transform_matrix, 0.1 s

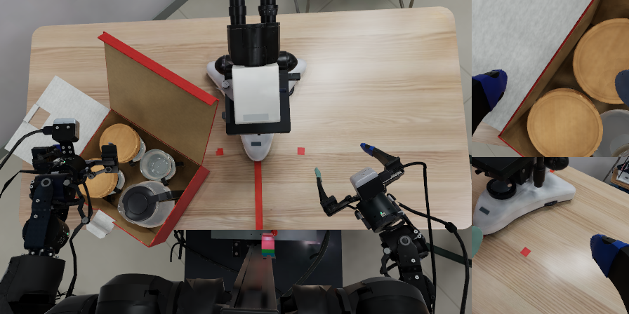R 240 -167 202, 81 43 -39, 51 -85 11, 100. L 273 395 168, 53 16 -83, 5 -99 -15, 100. Camera 143 -4 926, 14 7 -99, 1 -100 -7
right matrix: 0.288 0.508 0.812 0.240 0.285 -0.855 0.434 -0.167 0.914 0.107 -0.391 0.202; gripper: 0.100
left matrix: 0.844 0.052 0.533 0.273 -0.039 -0.987 0.158 0.395 0.534 -0.154 -0.831 0.168; gripper: 0.100

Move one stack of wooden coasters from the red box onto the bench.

left matrix: 0.858 0.055 0.510 0.282 -0.014 -0.991 0.130 0.374 0.513 -0.119 -0.850 0.168
